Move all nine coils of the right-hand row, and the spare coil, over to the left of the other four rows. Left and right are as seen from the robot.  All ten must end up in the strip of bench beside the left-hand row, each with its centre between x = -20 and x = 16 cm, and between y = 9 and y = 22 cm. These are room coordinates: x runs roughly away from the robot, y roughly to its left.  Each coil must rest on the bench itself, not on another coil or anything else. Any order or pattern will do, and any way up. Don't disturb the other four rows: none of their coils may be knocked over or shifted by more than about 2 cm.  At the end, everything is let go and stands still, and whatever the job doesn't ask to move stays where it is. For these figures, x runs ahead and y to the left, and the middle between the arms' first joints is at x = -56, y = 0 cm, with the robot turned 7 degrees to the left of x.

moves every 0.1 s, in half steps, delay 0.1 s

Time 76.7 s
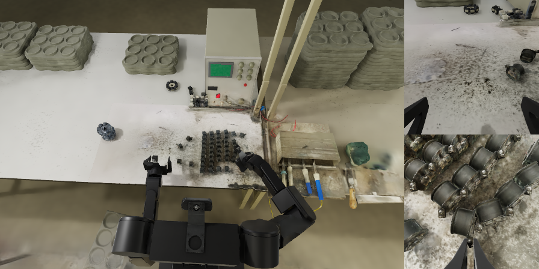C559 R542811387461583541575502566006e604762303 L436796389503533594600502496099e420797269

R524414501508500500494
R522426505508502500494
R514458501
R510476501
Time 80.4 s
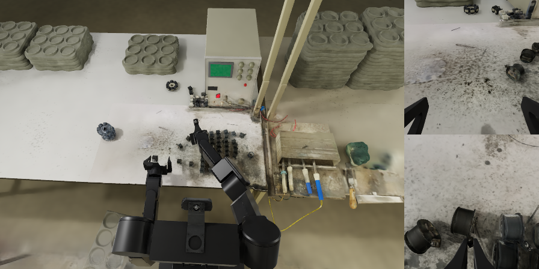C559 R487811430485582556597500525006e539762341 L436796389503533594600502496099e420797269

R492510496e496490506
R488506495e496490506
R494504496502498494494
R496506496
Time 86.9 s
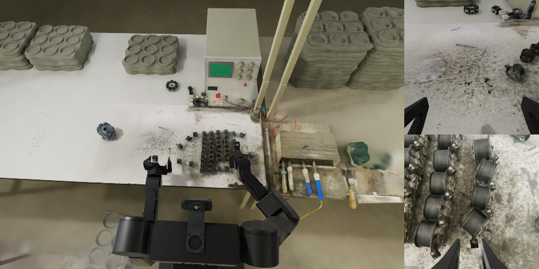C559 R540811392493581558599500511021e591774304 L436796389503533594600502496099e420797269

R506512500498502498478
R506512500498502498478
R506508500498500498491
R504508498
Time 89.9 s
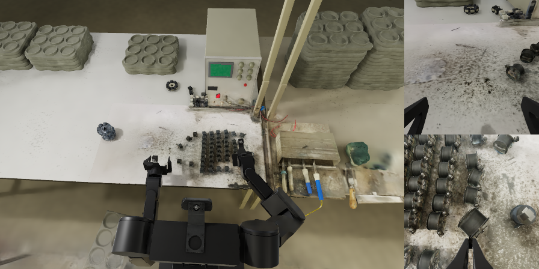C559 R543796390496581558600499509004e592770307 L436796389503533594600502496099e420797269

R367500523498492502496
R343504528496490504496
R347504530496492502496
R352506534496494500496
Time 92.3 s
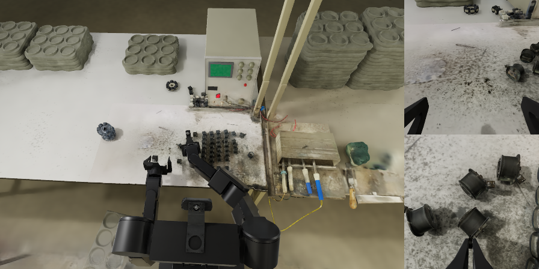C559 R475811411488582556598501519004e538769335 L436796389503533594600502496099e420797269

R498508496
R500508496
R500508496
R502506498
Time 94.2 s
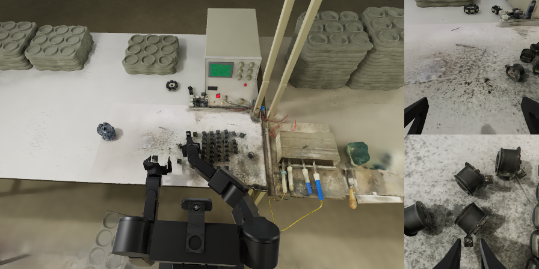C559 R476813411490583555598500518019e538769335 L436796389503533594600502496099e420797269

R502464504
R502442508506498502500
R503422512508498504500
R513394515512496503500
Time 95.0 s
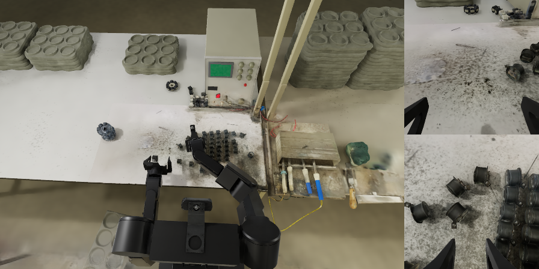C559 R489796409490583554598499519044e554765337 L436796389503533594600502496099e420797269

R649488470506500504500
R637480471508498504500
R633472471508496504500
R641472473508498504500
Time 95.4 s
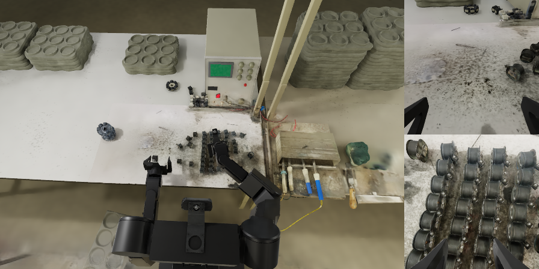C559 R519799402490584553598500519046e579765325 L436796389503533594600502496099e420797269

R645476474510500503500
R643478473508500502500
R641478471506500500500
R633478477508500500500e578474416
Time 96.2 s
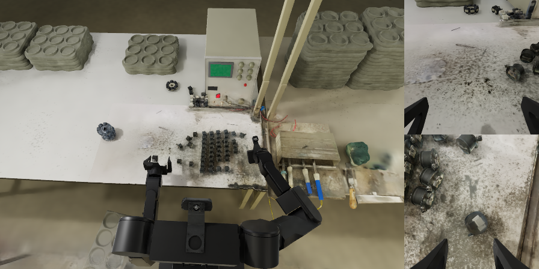C559 R566803395490583555598499518046e607759301 L436796389503533594600502496099e420797269

R493524514
R479504511504496502500
R480492507504496502500
R486486507506496502500
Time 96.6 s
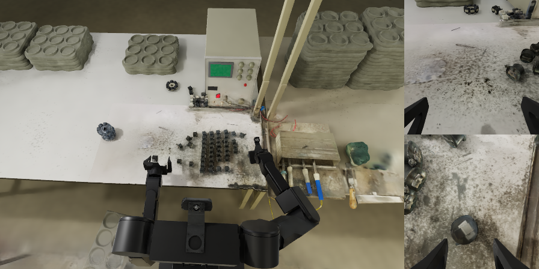C559 R567808396491583555599500516046e606760301 L436796389503533594600502496099e420797269

R486484507506496502500
R486484505
R486484505
R486486505
R486488503
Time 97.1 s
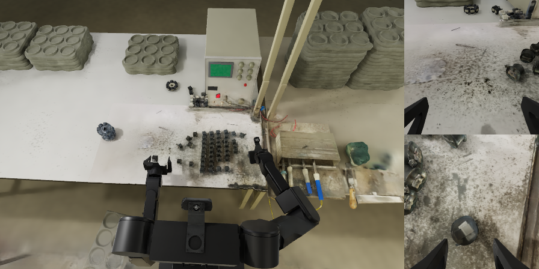C559 R566808397491583555599500517046e606760301 L436796389503533594600502496099e420797269

R488490503
R494494502
R498496502
hold
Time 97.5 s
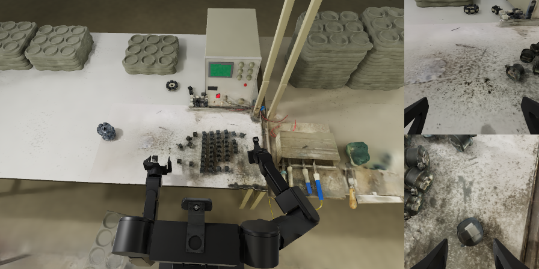C559 R565807397489582556598500518046e606760302 L436796389503533594600502496099e420797269

hold
R496512506
R495526510
R497538512
R507544512
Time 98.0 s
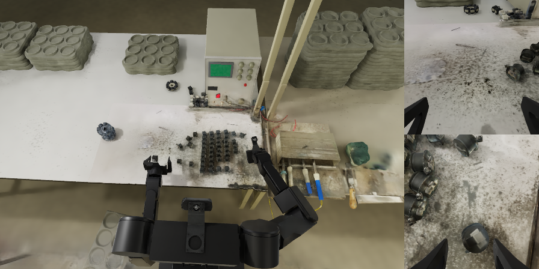C559 R563808398488581558598501520046e605761302 L436796389503533594600502496099e420797269

R512538507496504498500
R510530507
R510518505
R510514503
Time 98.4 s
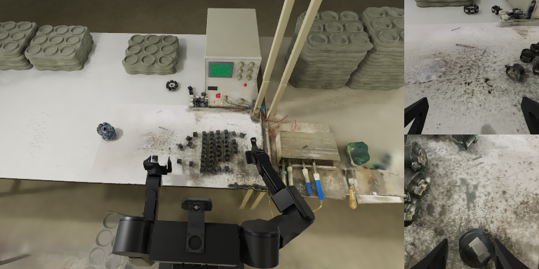C559 R563814400489581557598501518046e603763303 L436796389503533594600502496099e420797269

R510508503498500498466
R508506502498500498466
R510506501498502498478
R510506501498502498485
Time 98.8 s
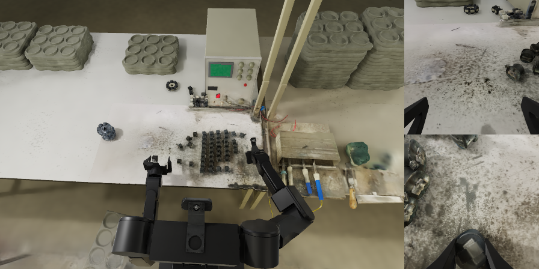C559 R563814400488581557598501519027e603763304 L436796389503533594600502496099e420797269

R508506502498502498485
R506506500498502498485
R510494495
R516480495
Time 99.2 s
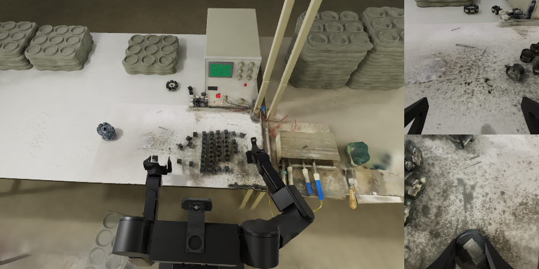C559 R564814400489582556598500519027e603762304 L436796389503533594600502496099e420797269

R517450489
R517422485
R513416489508498500490
R508424498508498502490
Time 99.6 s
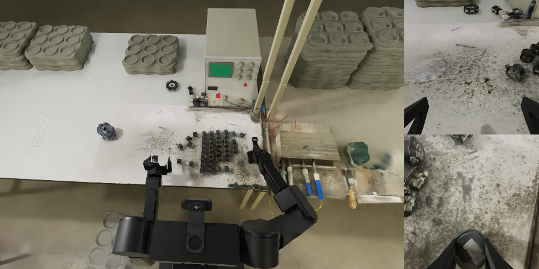C559 R565809397490584554598500518027e605760303 L436796389503533594600502496099e420797269

R504452500
R506468504506500500490
R510478501
R510480501
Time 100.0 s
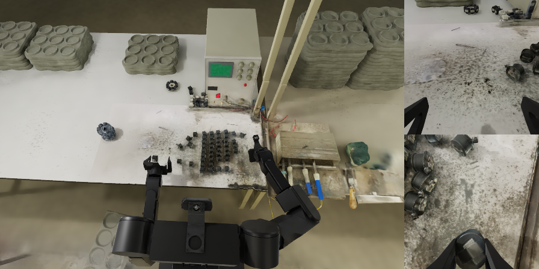C559 R565803397489583554598501519027e607758302 L436796389503533594600502496099e420797269

R510480501
R510482501
R508486502
R502492502
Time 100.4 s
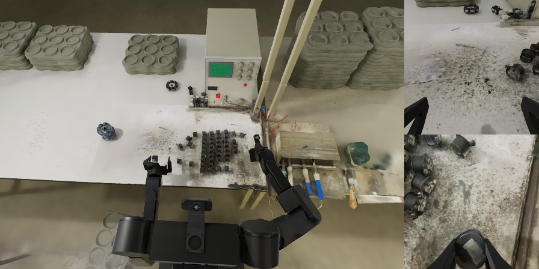C559 R566801397489583555598500519027e607758302 L436796389503533594600502496099e420797269

R502494502
R502496502
hold
hold
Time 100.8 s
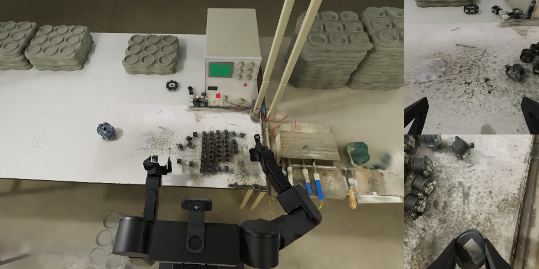C559 R566801397489582556598500519027e608758302 L436796389503533594600502496099e420797269

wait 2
R478498501500498500490
R458498502500496500490
R406496505500488502490
R362498505500484504490
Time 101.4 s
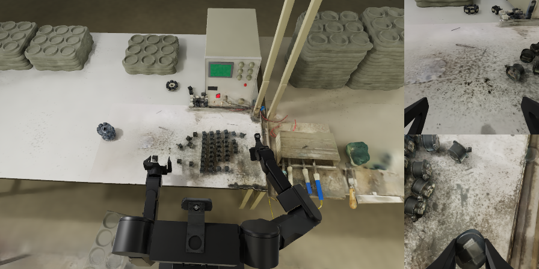C559 R564799398491582556598498518027e605759305 L436796389503533594600502496099e420797269

R326500505500480504490
R324498503500478504490
R330496505500480504490
R336496504500480504490e403538557
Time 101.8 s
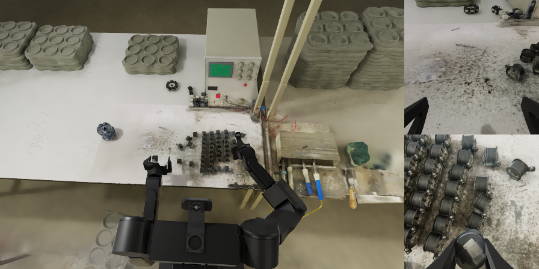C559 R535798400485582555596499528027e592765315 L436796389503533594600502496099e420797269

R334500503498480502490e397536553
R338508502496484502490
R342512506496484500490
R346512506496484500490
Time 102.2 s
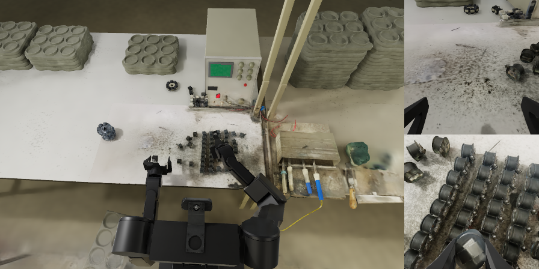C559 R505796401477581554592500540027e574769325 L436796389503533594600502496099e420797269

R348514504498484500490
R350516502498484498490
R364524503496486498490
R376530506496488498490
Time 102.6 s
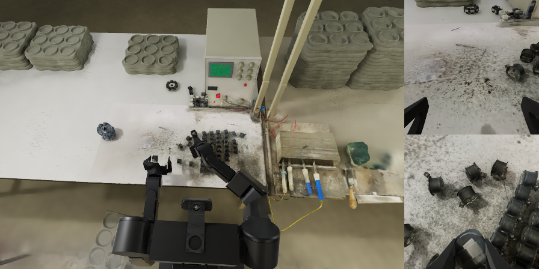C559 R481796402472581551588501547027e558769333 L436796389503533594600502496099e420797269

R414554508496492496490
R442574509496496496490
R474582505494500494490
R484578501494502496490
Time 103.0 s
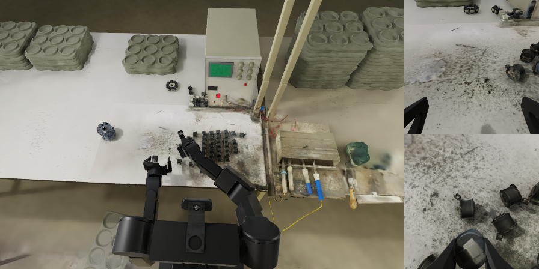C559 R467805407470580551586499551027e544768336 L436796389503533594600502496099e420797269

R480560493494500498490
R477550485492498498490
R483538487494496498490
R493534490
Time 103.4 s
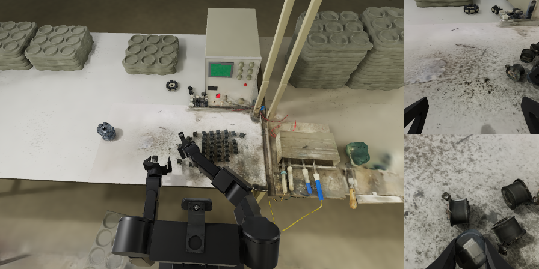C559 R467811409471581551586499550027e542768336 L436796389503533594600502496099e420797269

R493526490
R493522488
R491518488
R491518488
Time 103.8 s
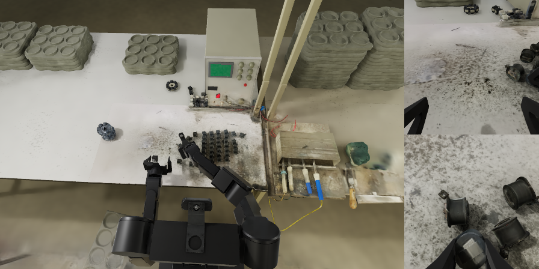C559 R468812409471581551586499551027e542768336 L436796389503533594600502496099e420797269

R491518488
R491516486
R489514487
R487508491
R490506493
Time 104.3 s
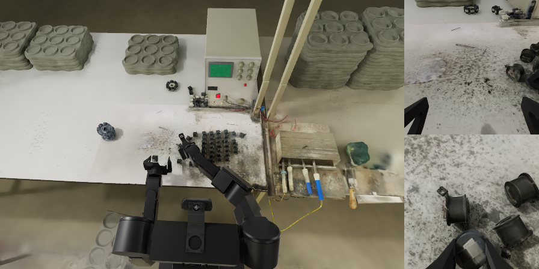C559 R467814408471582550586499551027e542769336 L436796389503533594600502496099e420797269

R494506494
R500506496
R500506496
R500506496
R500506496
R500506496
R500504496
R500504496
R500504498
R500504498
R502504498
R502504498
R502504498
R506504500500500500517
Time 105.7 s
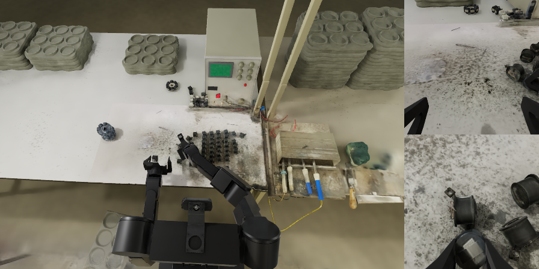C559 R466814408470582550586500551027e541769335 L436796389503533594600502496099e420797269

R510504501500500500517
R510502501500500500514
R509482516
R509466520
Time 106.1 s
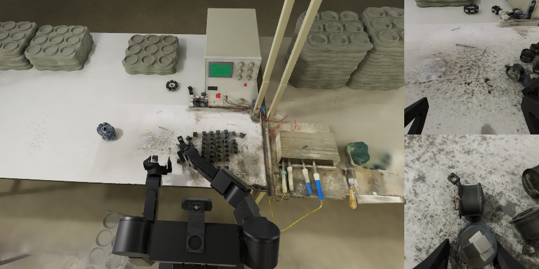C559 R466817405471583547585501552043e541770335 L436796389503533594600502496099e420797269

R511454519
R511432521506502502500
R511412527510502503500
R522386531512506505500
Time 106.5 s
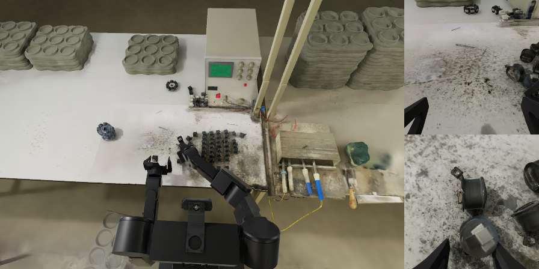C559 R466814403472585544586501552043e542769335 L436796389503533594600502496099e420797269

R534368532512510505500
R581386526516522505500e569484508
R627414521516536505500e589500487
R659448510514538501500
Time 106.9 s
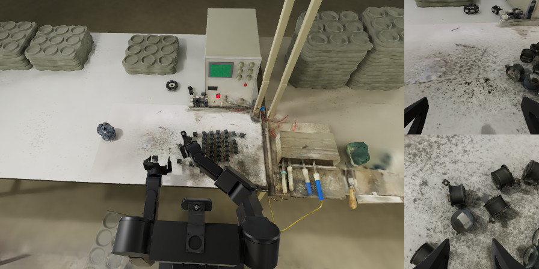C559 R479800404479584550593500538043e550769334 L436796389503533594600502496099e420797269

R654466498510540503500
R646464494510540503500
R644456503512538503500
R650456504512540501500
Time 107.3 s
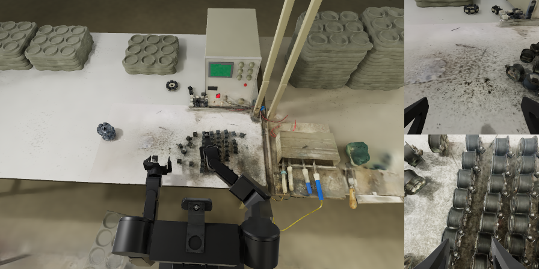C559 R508802400495585553599500510043e566772326 L436796389503533594600502496099e420797269

R656460502512542501500
R642466503512538501500
R636468505510536499500
R593488519510522499500
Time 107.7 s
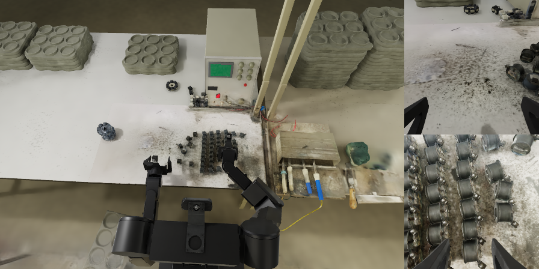C559 R535803397510585552599499483043e577773318 L436796389503533594600502496099e420797269

R560506533512512499500
R530516529506506502500
R519512525504506500500
R507488526508504502500
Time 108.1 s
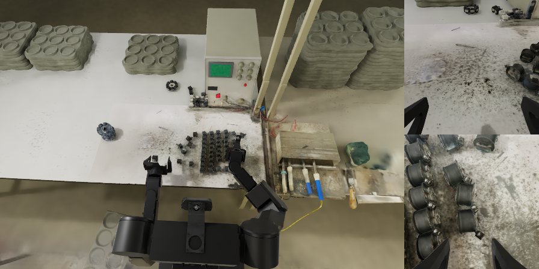C559 R543809400514584553598497478043e580774315 L436796389503533594600502496099e420797269

R499474524508502504500
R503468520508502504500
R505468520508502502500
R503468520508502502500
R503468520508500502500
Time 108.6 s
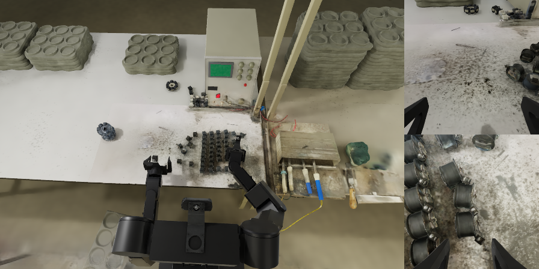C559 R542810400514583553598498478043e579775315 L436796389503533594600502496099e420797269

R501472516506500502500
R501476514506500502500
R501482510
R498490504
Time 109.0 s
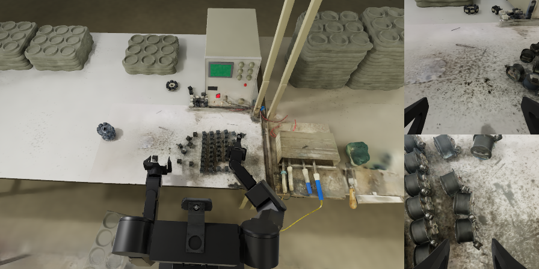C559 R543807402514582555597499477043e579774316 L436796389503533594600502496099e420797269

R498494502
R498496502
hold
hold
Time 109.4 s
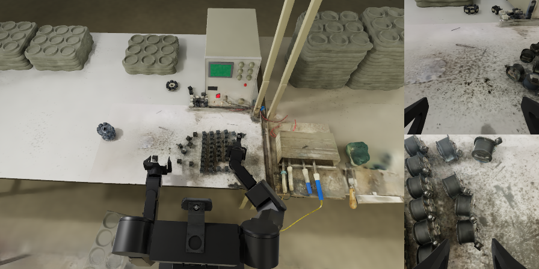C559 R543807402513582556597499478043e579774316 L436796389503533594600502496099e420797269

hold
R500512506
R503526512
R507538510
R508546508494504498500
R508542504494504498500
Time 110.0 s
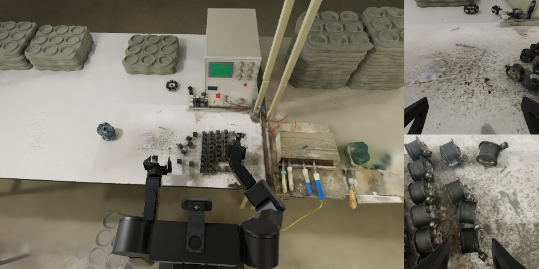C559 R543810405512581558598500479043e578775316 L436796389503533594600502496099e420797269

R506538500
R506528498
R506522496
R504518496496502500469
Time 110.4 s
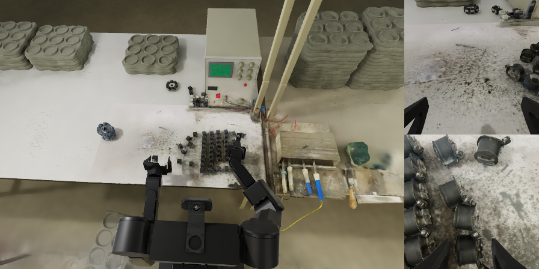C559 R543812406513581557598500478043e577775316 L436796389503533594600502496099e420797269

R502516496496500500469
R504516494498500500481
R504516494498502500487
R504516492496502500487
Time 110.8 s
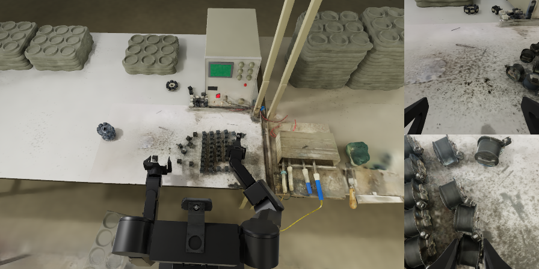C559 R543812407513581557598500478026e577775316 L436796389503533594600502496099e420797269

R502516492496500498487
R507502490
R513490485
R513458481
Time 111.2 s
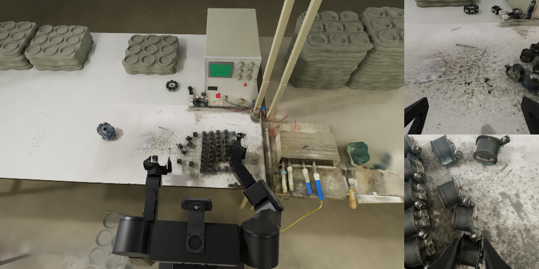C559 R543812406512582555597501478025e577775316 L436796389503533594600502496099e420797269

R511428479
R508418492508498498490
R502422502512496497490
R503444510510496497490
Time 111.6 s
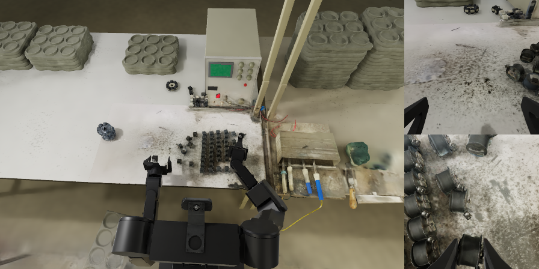C559 R543805401512584553597500477025e580774316 L436796389503533594600502496099e420797269

R507464510508498498490
R510476507506500498490
R510478505506498498490
R510478507506498498490
